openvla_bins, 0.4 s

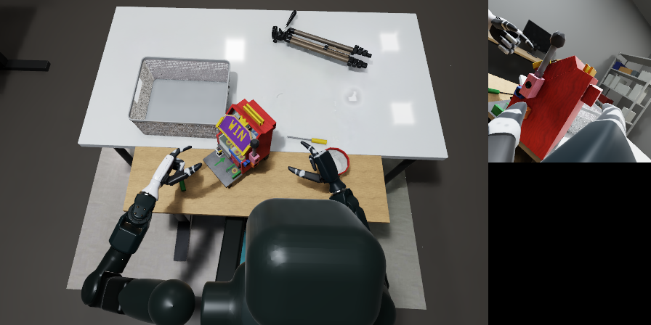R 171 -30 1026, -90 -44 2, 43 -88 -18, 76, tips -23 26 214, -18 119 209, -28 67 143, -46 80 131, -69 90 130. L -154 -22 987, 85 -50 14, -49 -68 55, 70, tips 2 43 218, -3 133 213, 16 73 152, 34 84 140, 58 94 142. Camera 1137, -1 -39 -92

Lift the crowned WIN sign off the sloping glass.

125 110 116 150 152 100 176 127 133 129 127 125 128 128 128 128 128 128 128 128 128 128 159 95 122 113 98 154 151 129 133 129 129 125 129 128 128 128 128 128 128 128 128 128
